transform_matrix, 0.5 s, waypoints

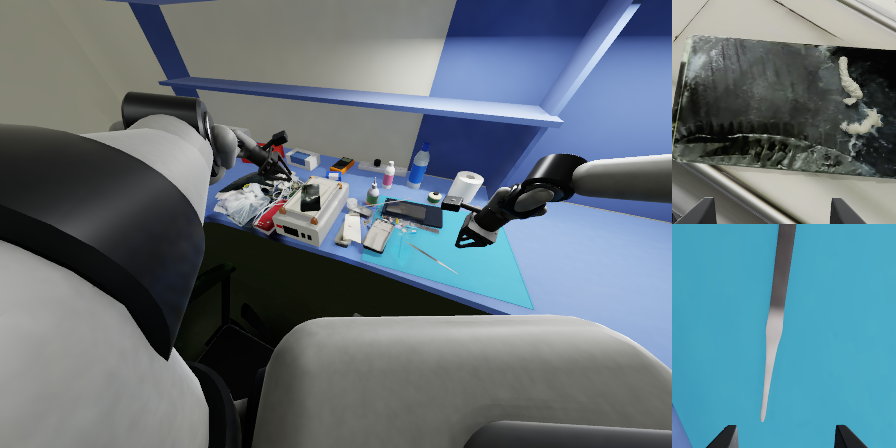R 401 -295 120, 14 15 -98, 78 -63 2, 29. L 639 222 196, 11 -69 -71, -99 -16 0, 34. Base. Camera 63 61 537, 70 0 -71, -1 -100 -1
right matrix: 0.613 0.778 0.139 0.401 0.764 -0.628 0.147 -0.295 0.202 0.016 -0.979 0.120; gripper: 0.029
left matrix: 0.109 -0.988 0.113 0.639 -0.702 -0.157 -0.695 0.222 0.704 -0.004 -0.710 0.196; gripper: 0.034
base: 0.000 0.000 0.000

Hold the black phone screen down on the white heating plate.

right matrix: 0.612 0.779 0.135 0.399 0.765 -0.627 0.149 -0.295 0.201 0.012 -0.979 0.121
left matrix: 0.111 -0.987 0.113 0.639 -0.703 -0.158 -0.694 0.222 0.703 -0.003 -0.711 0.195; gripper: 0.036
base: 0.000 0.000 0.001
